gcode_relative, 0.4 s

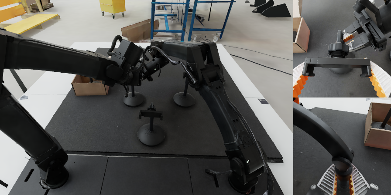R 424 80 128, -25 82 -52, 96 28 -1, 16. L 351 85 196, 82 -2 -58, -3 -100 -1, 73. Camera -207 -4 561, 76 2 -65, 2 -100 0

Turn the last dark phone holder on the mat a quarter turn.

T1 G91 G1 X5.3 Y2.1 Z19.8 A0.6 B-0.8 C-1.4 S9.7
T2 G91 G1 X0.9 Y-1.5 Z20.4 A-0.2 B-0.5 C-1.3 S57.6
